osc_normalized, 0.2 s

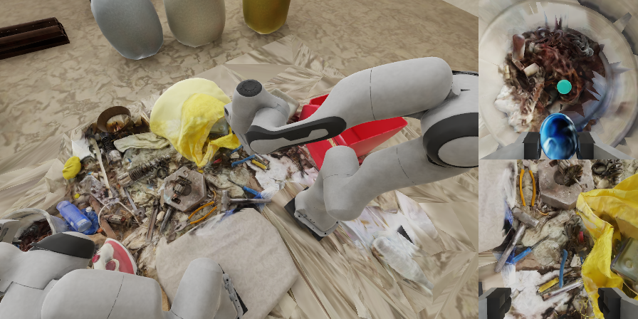R 368 -143 383, 9 5 -100, 99 -14 8, 72. L 589 798 218, 9 1 -100, 73 -68 6, 27. Camera 35 117 1051, 35 -27 -90, -61 -79 0

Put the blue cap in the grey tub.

[0.033, 0.160, -0.074, -0.024, 0.011, 0.071, -0.88, -0.005, 0.047, -0.177, -0.005, 0.000, 0.002, 0.48]
